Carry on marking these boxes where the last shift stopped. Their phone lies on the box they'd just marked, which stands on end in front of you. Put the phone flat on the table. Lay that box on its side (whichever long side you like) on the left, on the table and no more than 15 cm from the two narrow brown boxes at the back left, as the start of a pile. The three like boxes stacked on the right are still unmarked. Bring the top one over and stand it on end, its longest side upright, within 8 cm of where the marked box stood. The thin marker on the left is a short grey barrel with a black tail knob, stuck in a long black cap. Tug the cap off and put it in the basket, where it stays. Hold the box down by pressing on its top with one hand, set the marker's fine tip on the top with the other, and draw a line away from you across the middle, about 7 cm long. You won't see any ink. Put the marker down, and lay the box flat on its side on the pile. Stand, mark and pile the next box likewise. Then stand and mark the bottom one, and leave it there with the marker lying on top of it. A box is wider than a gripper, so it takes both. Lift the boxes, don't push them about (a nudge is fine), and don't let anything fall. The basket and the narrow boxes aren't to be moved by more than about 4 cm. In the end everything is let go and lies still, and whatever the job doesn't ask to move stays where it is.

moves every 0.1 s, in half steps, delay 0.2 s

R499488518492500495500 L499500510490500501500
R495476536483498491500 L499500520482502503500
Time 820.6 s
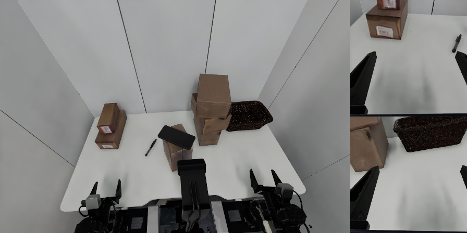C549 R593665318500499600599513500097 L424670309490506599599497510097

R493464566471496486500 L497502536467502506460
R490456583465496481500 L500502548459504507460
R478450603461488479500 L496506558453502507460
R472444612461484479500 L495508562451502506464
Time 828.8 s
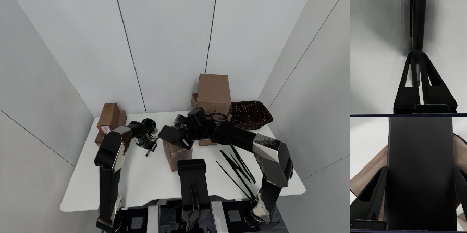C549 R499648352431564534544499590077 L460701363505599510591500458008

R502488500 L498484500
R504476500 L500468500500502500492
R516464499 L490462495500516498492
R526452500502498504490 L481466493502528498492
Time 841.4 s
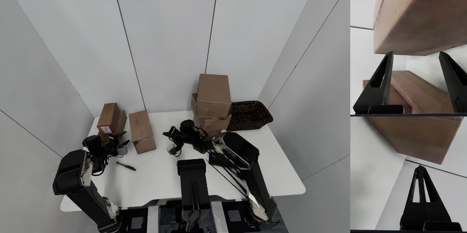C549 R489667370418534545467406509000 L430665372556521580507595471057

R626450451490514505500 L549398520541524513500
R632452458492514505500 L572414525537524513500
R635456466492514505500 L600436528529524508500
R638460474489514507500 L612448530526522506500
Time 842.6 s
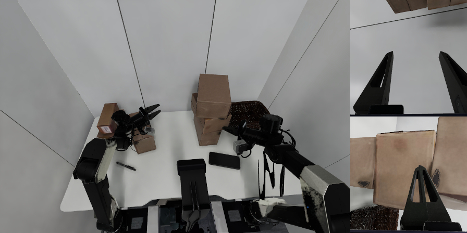C549 R561633359425526561492405531000 L489629386585484549499595532057

R564450609491516513500 L612480532522516498500
R546460608491512511500 L600486528520514498500
R526472584493506510500 L575490522516510497500
R515480563496504506500 L555496516510508499500
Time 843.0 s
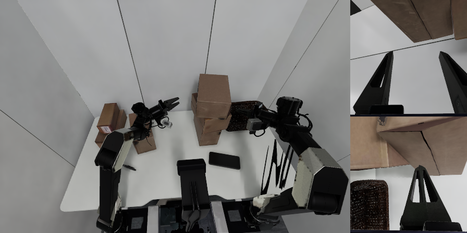C549 R571623376429524566501406535000 L508624390590476537505589546057

R508492533 L527500510
R503496512 L510502507
L500502504
hold
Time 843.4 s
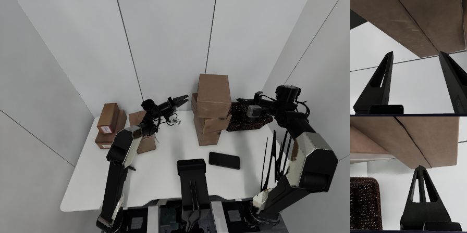C549 R573621384429523566504407536000 L515623392591474533507587549057

R504502502 L500502504
R504502502 L500502504
hold
hold
hold
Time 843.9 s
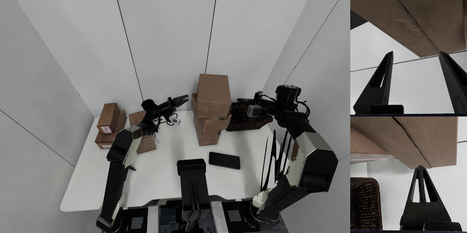C549 R573620384429523566504407537000 L515623392591474533507587549057

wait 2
R477504512 L526496504
R454508523 L552492508
R440510522500498500500 L564494503
R445512518 L558496500
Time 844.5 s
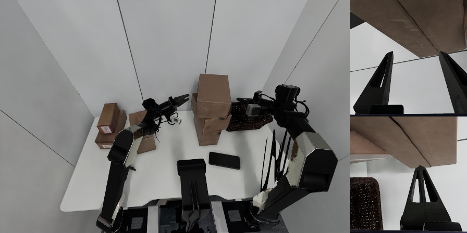C549 R570620386430522568505407536000 L519622394590474534507587550057

R457508507 L545502493500504500500
R468504498500494500500 L535506483500508500500
R471504490498490502500 L536512475498510502500
R463502485500486502500 L545514463498514502500
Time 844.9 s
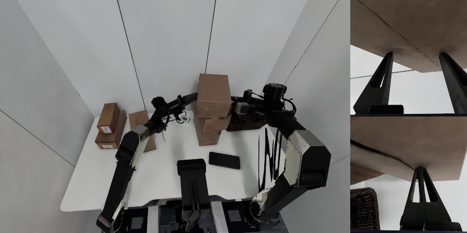C549 R563621389431523569505407536000 L526621394590473534507586550057

R465492487500486502500 L543504463498514502500
R465482485500486502500 L541492463500514502500
R465468485502486502500 L541478463500514502500
R465456485504486502500 L539466463500514502500
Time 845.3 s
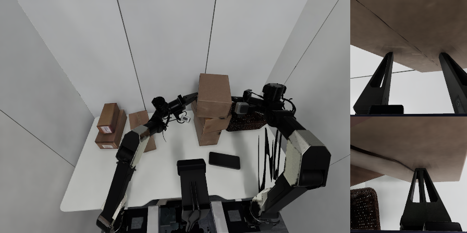C549 R563621389431524569506408538000 L527620394590473534507587550057

R465468485504484502500 L539478461500514502500
R465482485504484502500 L539494461500514500500
R465496487502486502500 L539506463500514502500
R465498487500486502500 L541508463500514502500
